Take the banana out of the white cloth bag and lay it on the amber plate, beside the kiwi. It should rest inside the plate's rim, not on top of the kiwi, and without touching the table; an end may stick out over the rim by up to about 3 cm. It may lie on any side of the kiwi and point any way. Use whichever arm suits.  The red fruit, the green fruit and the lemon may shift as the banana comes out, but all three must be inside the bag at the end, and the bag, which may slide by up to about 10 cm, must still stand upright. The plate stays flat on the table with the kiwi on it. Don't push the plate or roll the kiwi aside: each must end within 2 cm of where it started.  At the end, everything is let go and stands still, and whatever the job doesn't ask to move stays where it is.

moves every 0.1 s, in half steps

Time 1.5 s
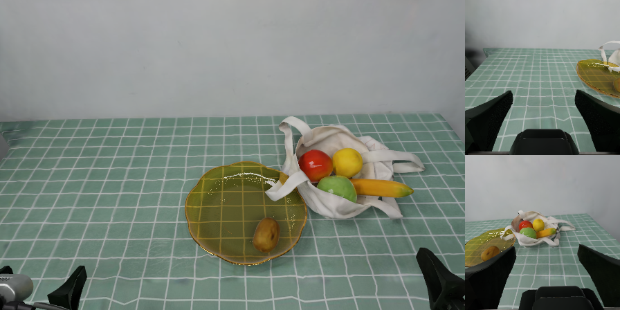C547 R575596294492530595600506507100 L436600289505542591600497496100

R500494502493498495500
R500488502486496488500
R501476510472492476489
R501464518463488465489
R503460534453484454485
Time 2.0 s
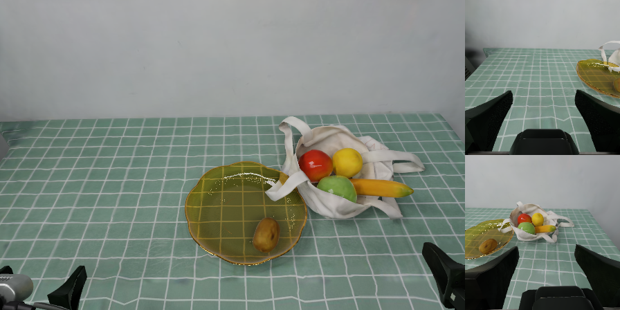C547 R575593295493546589599496510087 L436600289505542591600497496100

R505460548446480447490
R505472564442474444485
R505482576438470444489
R504500588436466446485
R505512594436466448490
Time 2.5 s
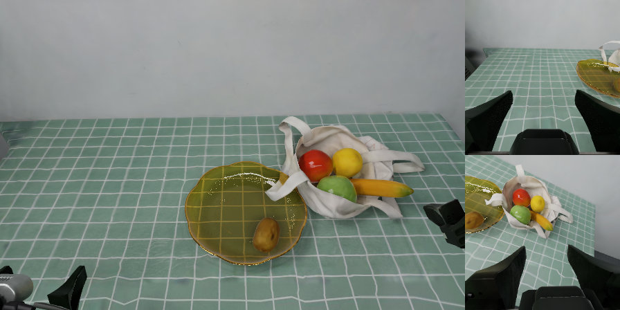C547 R576587309502579561589471535063 L436600289505542591600497496100

R506534598436464448489
R506546600434464451493
R505560592439466456500
R506564582444468461500
R506554560457474470500
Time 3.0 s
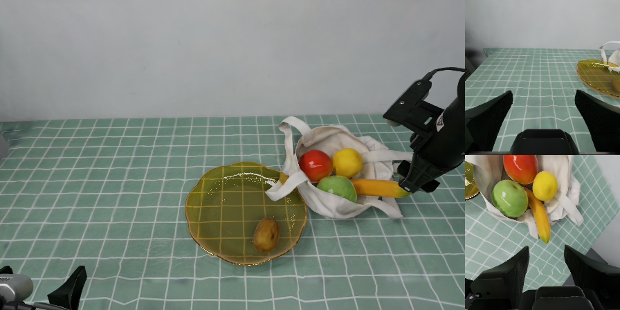C547 R577597327516595527570470564055 L436600289505542591600497496100

R506544542468480476500
R505524520482486486500
R503508508491492491500
R502500502495494495500
hold
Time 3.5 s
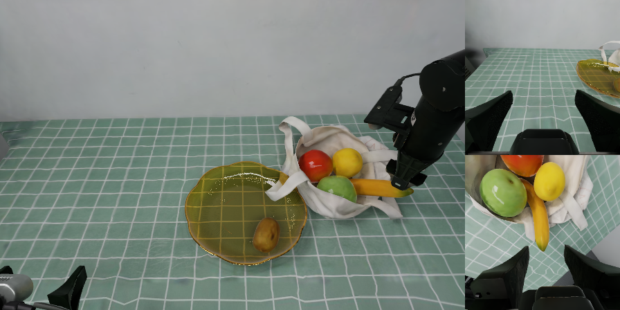C547 R577602332522596516563473573055 L436600289505542591600497496100

hold
hold
hold
hold
hold
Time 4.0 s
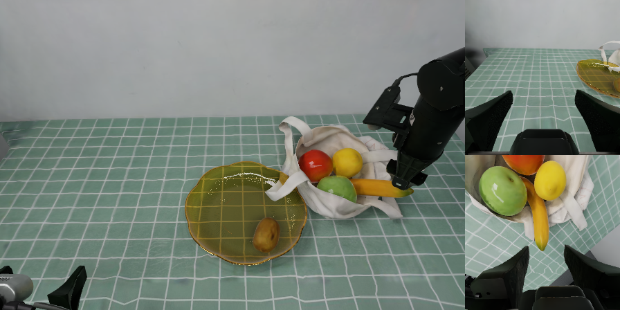C547 R578602332523596516561473575055 L436600289505542591600497496100

hold
R499516504492504501500
R495534507486506502500
R493554509480508503500
R491564507478510505500
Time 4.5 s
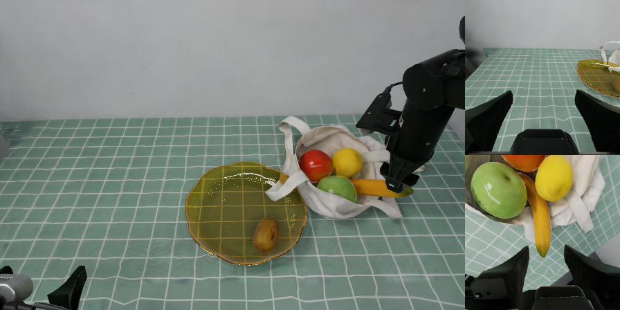C547 R577606334524596510561477576055 L436600289505542591600497496100

R491564509485508506500
R493562511491508505500
R498556512497506505500
R498554516503506504500
R500536512505506503500
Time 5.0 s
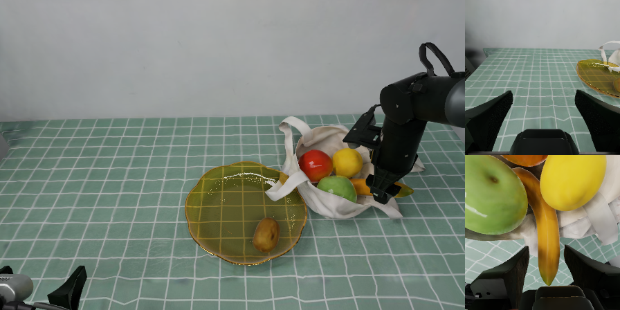C547 R576619336523597501563484576055 L436600289505542591600497496100

R501520504503506504500
R504510497
R504508497
R504506497
R504506497
R503506495
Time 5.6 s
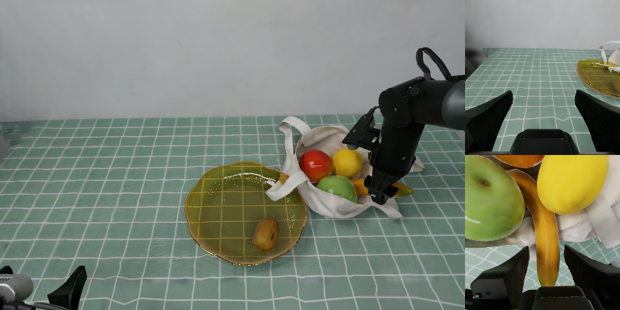C547 R576621336523597501564484575055 L436600289505542591600497496100

R501504496
hold
hold
hold
hold
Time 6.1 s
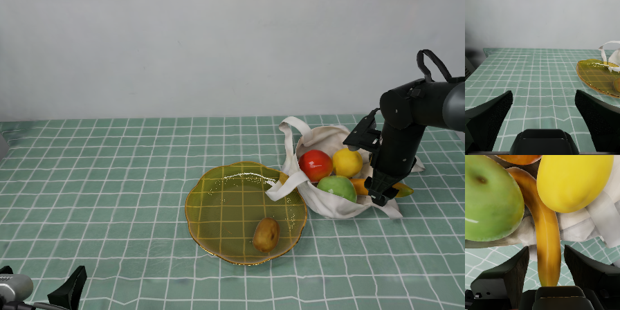C547 R576621336522597501565484575055 L436600289505542591600497496100

hold
hold
R500500500500500500460
R500500500500500500460
R500500500500500500460
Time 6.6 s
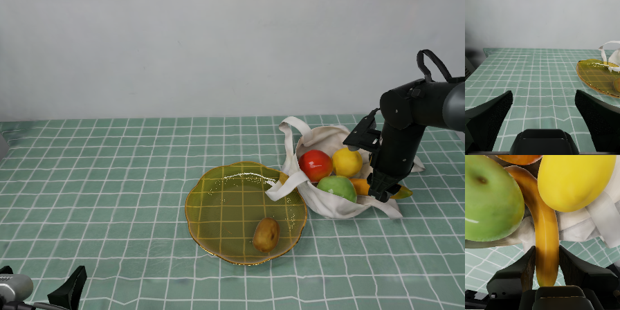C547 R576621336522597501565485575033 L436600289505542591600497496100

R500500500500500500468
R500500500500500500468
R500500500500500500469
R503494495503504493490
R507488493506508485490
R509480489507512479490
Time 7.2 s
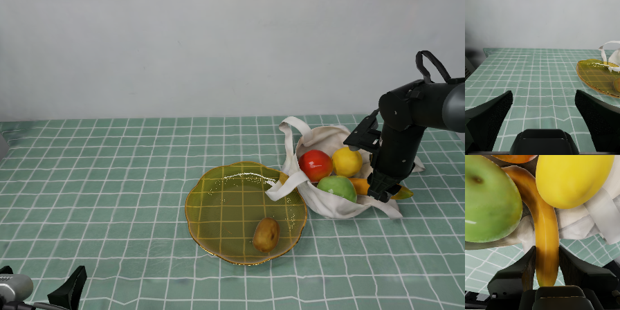C547 R577621336524597501567483572032 L436600289505542591600497496100

R512476484509512475490
R516472484508514473490
R520468483510514470490
R526464484512514472490
R530462486514514472490
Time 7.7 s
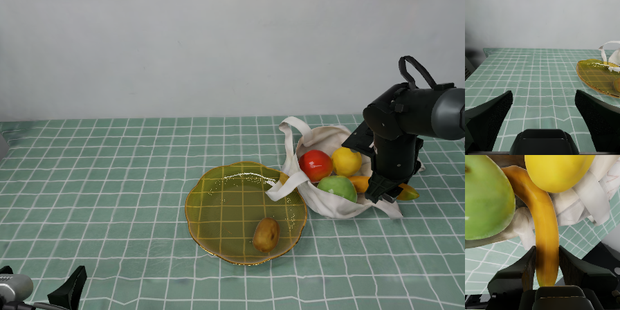C547 R579617333541591505569465563032 L436600289505542591600497496100

R535454487516512473490
R539446488519512475490
R541424488522508485490
R541404488527504492490
R521394489523490507490
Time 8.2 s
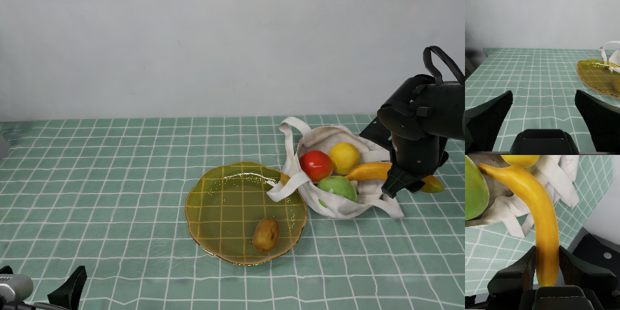C547 R584607331550586513569452554032 L436600289505542591600497496100

R506396487517478518490
R492414489507472523490
R484430490505470523490
R486454498504480516490
R491468505505488507490
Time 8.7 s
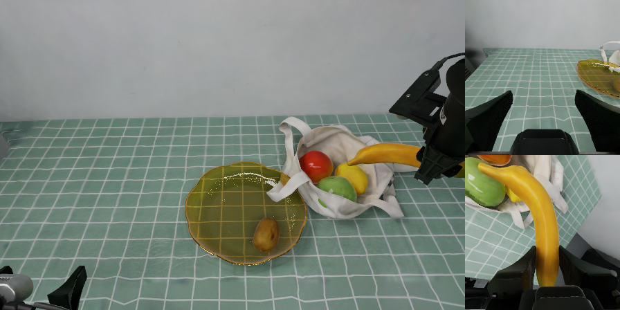C547 R585592328535591524568458560032 L436600289505542591600497496100

R495480509504494501490
R497484508
R499484508
R499484508
R499488506
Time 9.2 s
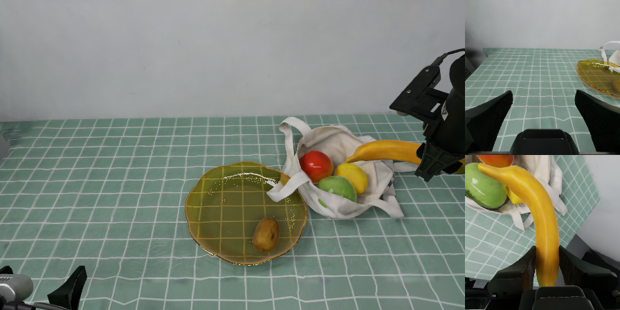C547 R584591329534591526567458560032 L436600289505542591600497496100

R500492502
R500496500
hold
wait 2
R478500505499490504490
R457500512499482506490
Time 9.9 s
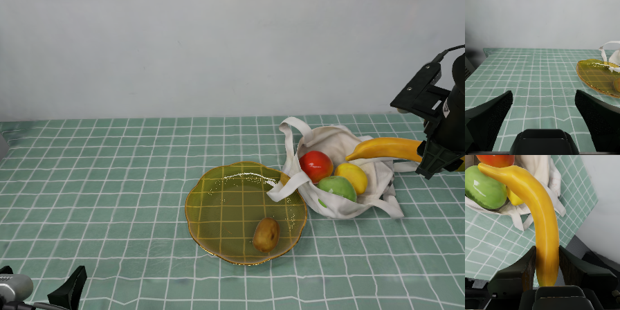C547 R583589329533591527566458562032 L436600289505542591600497496100

R420500521496466513490
R393504527494454517490
R375508532493444519490
R369512533493442519490
R365518531491442520490
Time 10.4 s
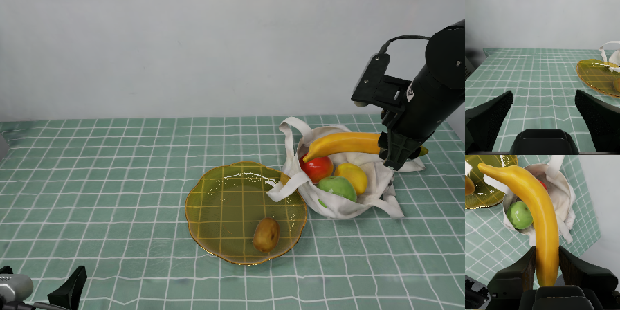C547 R563588335512594532547466581032 L436600289505542591600497496100

R361522532491442520490
R359534532491442520490
R357540532489444520490
R357550532489444520490
R357558530488446518490
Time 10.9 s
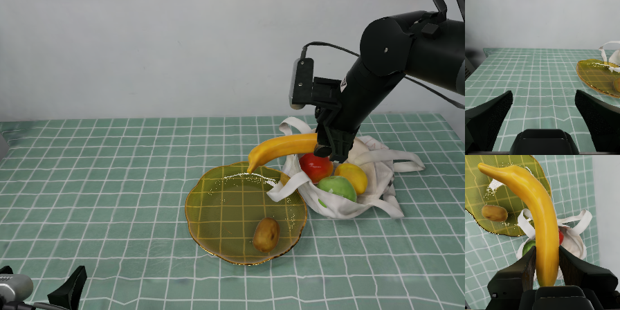C547 R539593341490596528519474595032 L436600289505542591600497496100

R355566529488446518490
R353570529488446518490
R362578526486450516490
R374586520486452512490
R414600506483468506490
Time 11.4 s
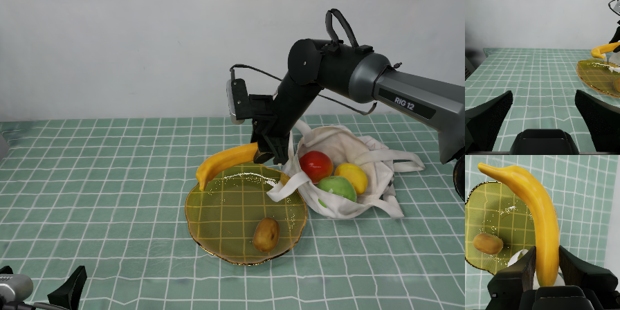C547 R510608350471595514484481597032 L436600289505542591600497496100

R447610497484480500490
R477606491483490496490
R487596494487496496490
R491574495492500499490
R492558497
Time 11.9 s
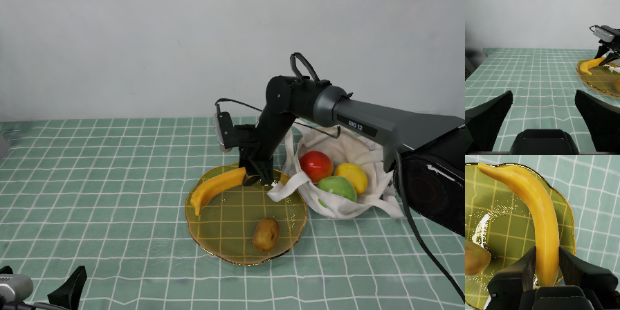C547 R507624350473596505477489597032 L436600289505542591600497496100

R493540495
R495532491
R496524488
R496522488
R498522488
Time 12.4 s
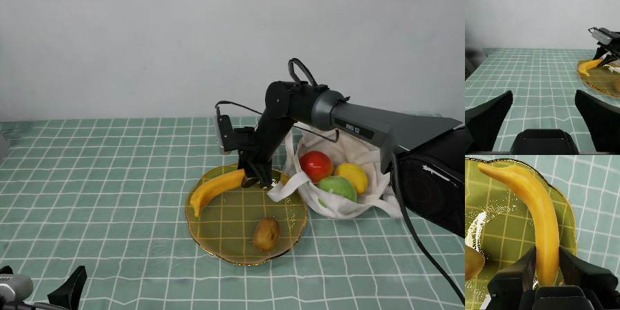C547 R506626351472596506478488597032 L436600289505542591600497496100

R498522488
R499518490
R499512492
R499504496
hold
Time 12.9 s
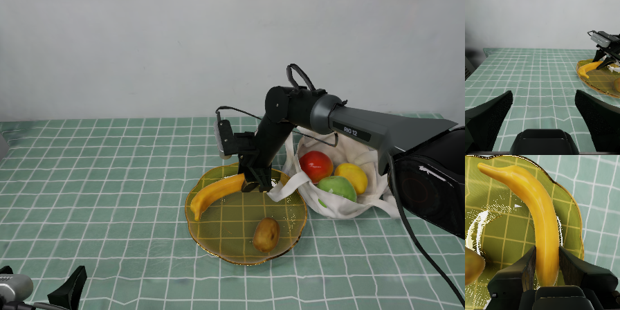C547 R506629349472596503478490597032 L436600289505542591600497496100

hold
hold
R500500498500498500514
R500500498500498500514
R500500500500500500512
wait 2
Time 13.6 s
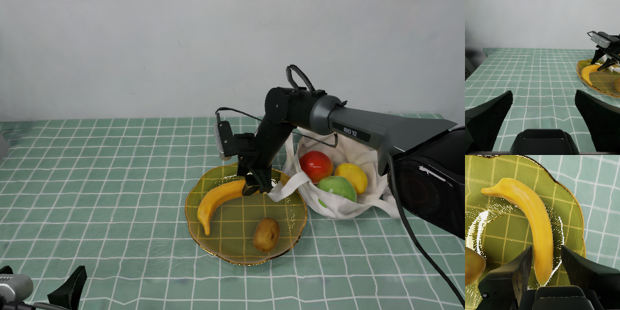C547 R506629349472596503478490597045 L436600289505542591600497496100

hold
R506476501
R514454500
R523428495
R531406490502500502500
R543394476507500503516
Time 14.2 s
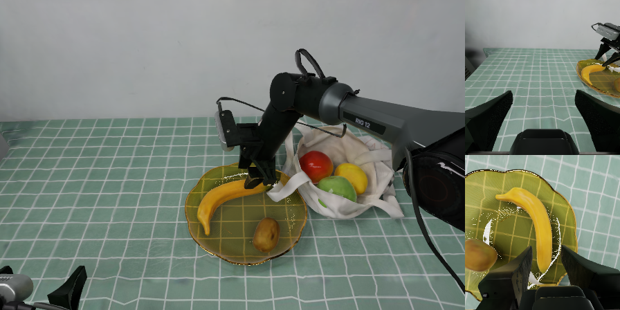C547 R508620348470595504477489597048 L436600289505542591600497496100

R553392460509502505516
R550408455509500505518
R542420458509500505510
R527450474507500503505
R515472490
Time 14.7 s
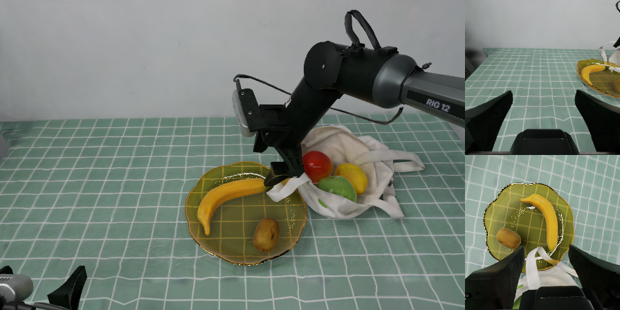C547 R515604339468594508478484596069 L436600289505542591600497496100

R508488501
R507492503
R507492503
R507492503
R505492503
R503494504
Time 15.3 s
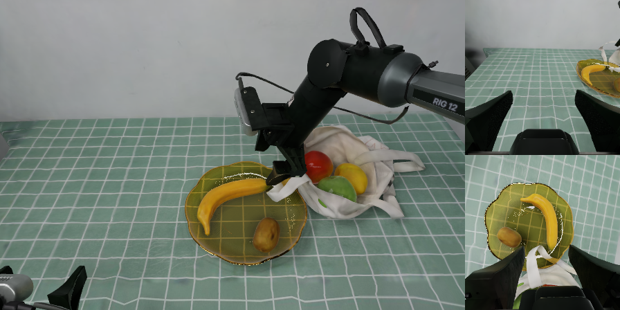C547 R516603339468594509478484596069 L436600289505542591600497496100

R502496502
hold
hold
hold
hold
hold
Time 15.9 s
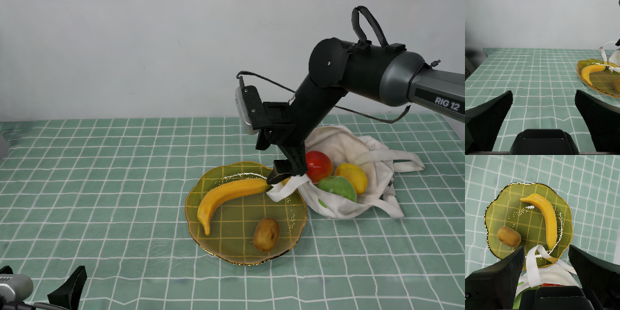C547 R516603340468594509478483596069 L436600289505542591600497496100

hold
hold
hold
hold
hold
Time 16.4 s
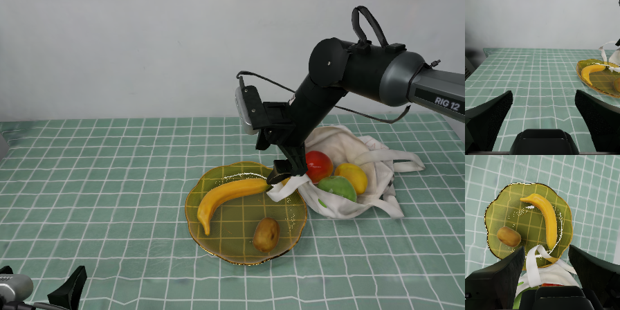C547 R516603340468594509478483596069 L436600289505542591600497496100

hold
hold
hold
hold
hold
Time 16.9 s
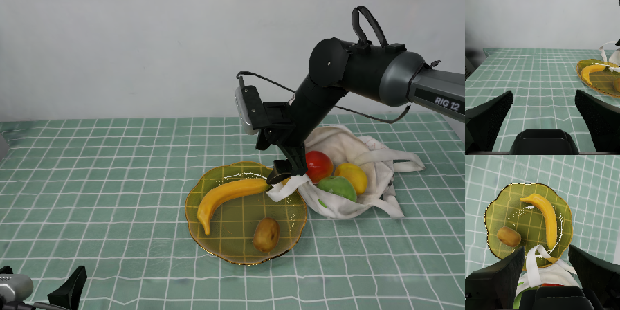C547 R516603340468594509478483596069 L436600289505542591600497496100

done
